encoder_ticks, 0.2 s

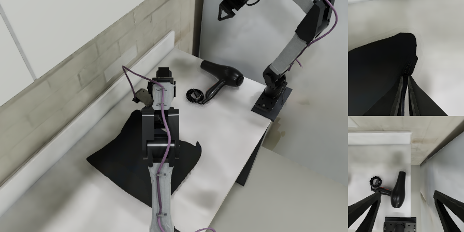R joints -12 74 89 -77 -7 -12, 278 -439 304, 48 2 -88, 2 -100 -1, 90. L joints -56 135 112 -54 -20 -48, 334 14 67, 41 2 -91, -7 -100 -5, 9. Camera -146 564 974, 35 -52 -78, -83 -56 0
1906,2892,3062,1167,1970,1915,90,1414,3580,3322,1432,1817,1498,9

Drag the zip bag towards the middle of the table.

1906,2892,3062,1167,1970,1915,90,1371,3549,3285,1506,1882,1674,0
